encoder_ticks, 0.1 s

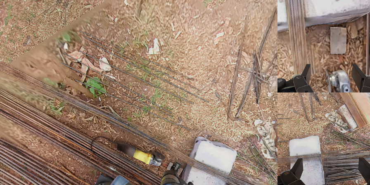R joints -71 -53 -112 -78 82 15, 366 -304 517, 47 1 -88, 2 -100 0, 88. L joints -100 -85 -140 -43 80 80, 311 20 152, -1 -17 -99, -100 1 1, 67. Camera 594 280 1059, -2 8 -100, 47 -88 -8
1237,1448,768,1165,2984,2218,88,911,1079,451,1559,2963,2957,67

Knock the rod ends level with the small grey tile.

1237,1448,768,1165,2984,2218,88,831,1017,421,1664,2965,2877,68
